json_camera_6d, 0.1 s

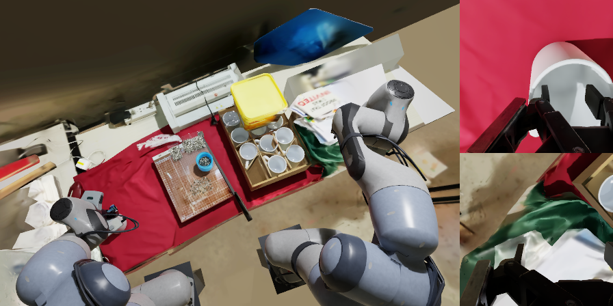R 442 -46 999, 1 35 94, -93 -35 14, 88. L -501 284 1100, -1 35 94, -77 60 -23, 46. Camera 1200, 0 -35 -94
{"right": {"position": [0.442, -0.046, 0.999], "rotation": [-0.375, 0.869, -0.323, -0.927, -0.349, 0.137], "gripper": 0.088}, "left": {"position": [-0.501, 0.284, 1.100], "rotation": [0.640, 0.721, -0.264, -0.768, 0.599, -0.226], "gripper": 0.046}}

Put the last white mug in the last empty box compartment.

{"right": {"position": [0.442, -0.046, 0.999], "rotation": [-0.375, 0.869, -0.323, -0.927, -0.349, 0.137], "gripper": 0.088}, "left": {"position": [-0.497, 0.285, 1.099], "rotation": [0.640, 0.721, -0.264, -0.768, 0.599, -0.225], "gripper": 0.086}}
